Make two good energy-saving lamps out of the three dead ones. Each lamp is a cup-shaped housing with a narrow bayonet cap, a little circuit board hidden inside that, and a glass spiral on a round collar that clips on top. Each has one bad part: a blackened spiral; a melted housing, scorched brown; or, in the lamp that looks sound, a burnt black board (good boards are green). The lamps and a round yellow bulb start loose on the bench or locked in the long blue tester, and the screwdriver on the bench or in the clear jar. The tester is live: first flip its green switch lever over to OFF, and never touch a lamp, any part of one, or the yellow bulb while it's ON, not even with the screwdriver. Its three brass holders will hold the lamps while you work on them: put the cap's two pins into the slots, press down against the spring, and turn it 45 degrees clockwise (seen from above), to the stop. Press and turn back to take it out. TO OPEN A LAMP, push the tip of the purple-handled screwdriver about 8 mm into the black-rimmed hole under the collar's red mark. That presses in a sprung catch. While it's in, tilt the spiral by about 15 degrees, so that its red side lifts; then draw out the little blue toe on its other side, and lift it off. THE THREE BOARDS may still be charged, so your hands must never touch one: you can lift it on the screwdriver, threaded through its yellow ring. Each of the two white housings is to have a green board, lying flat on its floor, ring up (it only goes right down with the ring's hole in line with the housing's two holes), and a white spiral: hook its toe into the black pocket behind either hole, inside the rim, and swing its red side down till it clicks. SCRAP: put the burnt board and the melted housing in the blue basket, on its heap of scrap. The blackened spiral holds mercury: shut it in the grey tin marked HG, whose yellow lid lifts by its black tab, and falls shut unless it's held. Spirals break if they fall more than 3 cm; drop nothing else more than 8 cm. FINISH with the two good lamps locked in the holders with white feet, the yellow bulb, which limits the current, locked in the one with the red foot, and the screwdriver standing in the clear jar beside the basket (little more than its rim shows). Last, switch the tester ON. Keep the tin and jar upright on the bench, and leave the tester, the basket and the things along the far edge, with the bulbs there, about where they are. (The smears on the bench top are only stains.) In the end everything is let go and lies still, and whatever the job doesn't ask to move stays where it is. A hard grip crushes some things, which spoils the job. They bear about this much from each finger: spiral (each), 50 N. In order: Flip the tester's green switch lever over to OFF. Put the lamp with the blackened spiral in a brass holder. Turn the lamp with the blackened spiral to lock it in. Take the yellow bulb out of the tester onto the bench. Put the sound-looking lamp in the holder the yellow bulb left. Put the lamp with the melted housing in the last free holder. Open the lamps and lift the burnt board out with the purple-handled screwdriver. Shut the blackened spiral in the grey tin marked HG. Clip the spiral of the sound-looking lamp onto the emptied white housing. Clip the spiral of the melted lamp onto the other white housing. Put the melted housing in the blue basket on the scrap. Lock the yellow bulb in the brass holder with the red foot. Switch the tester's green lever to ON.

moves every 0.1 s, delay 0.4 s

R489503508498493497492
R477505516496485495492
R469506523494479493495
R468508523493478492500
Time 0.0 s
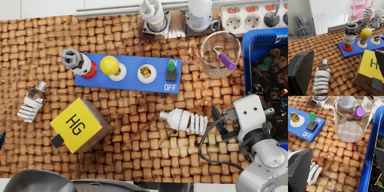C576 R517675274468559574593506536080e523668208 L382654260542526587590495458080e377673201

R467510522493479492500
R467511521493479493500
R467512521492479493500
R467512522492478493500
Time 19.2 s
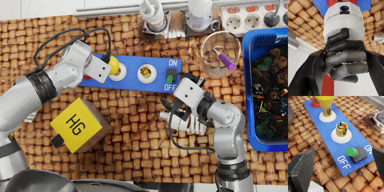C576 R480690285425545549556501583073e517675217 L416684305455587521456499410053e411625263

L501503497499484499490
L500503498499492499490
L501500499499501499490
L501496499499503500490
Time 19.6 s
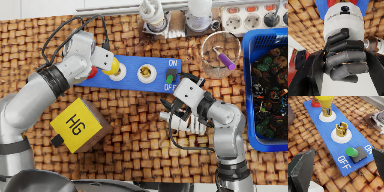C576 R480690285425545549556501583073e517675217 L416684304452587507485499401053e416629264

L502492499499504500490
L501493499499503500490e503489497
L501492499e504489496
L500490498500502500490
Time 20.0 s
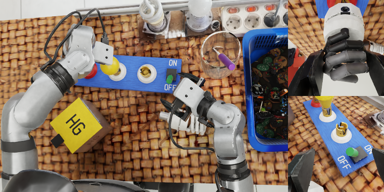C576 R480690285425545549556501583073e517675217 L416684304452588502494499400053e418631264

L501486500
L501485500
L500485501500501500490
L500484501
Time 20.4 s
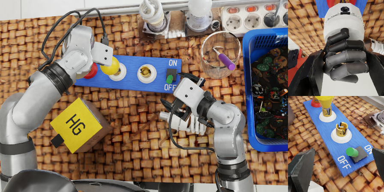C576 R480690285425545549556501583073e517675217 L416683304452588503490499400053e419628264

L500483501501502500490
L500486501
L499491501
L499495501
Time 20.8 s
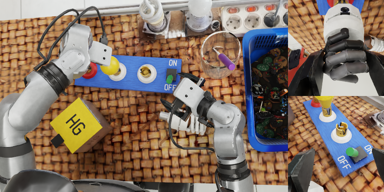C576 R480690285425545549556501583073e517675217 L417679304452588504488498401053e418626263

L499495502
L499494503
L499494503
L499495502
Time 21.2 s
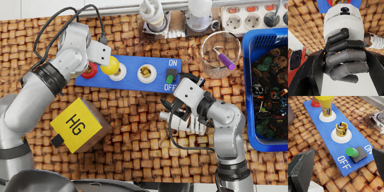C576 R480690285425545549556501583073e517675217 L417677303453588504486497401053e418624262

L499496502
L499498501
hold
hold
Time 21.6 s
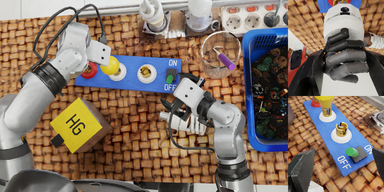C576 R480690285425545549556501583073e517675217 L417676304453588505486498401053e418624262

hold
L502491496500507501490
L505482493500513501490
L508484489499520502490
L510493487499524502490
L511499486499526502490
